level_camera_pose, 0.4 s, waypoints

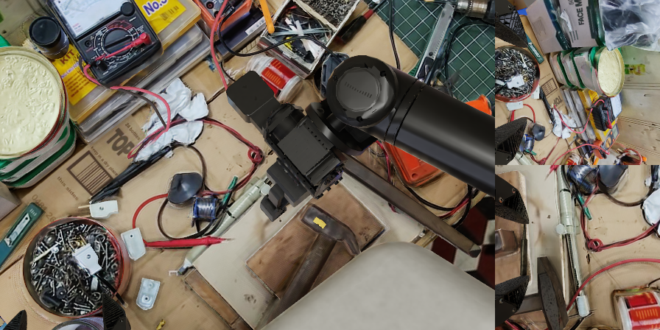R 77 1095 161, 4 100 -5, 77 0 64, 71. L -221 935 6, -16 60 78, 98 0 20, 92. Camera 1162, 0 98 18, 100 0 0
R519774290504600495577500564071 L445734252484560578598500520092

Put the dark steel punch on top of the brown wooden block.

R507770276505600495571500570059
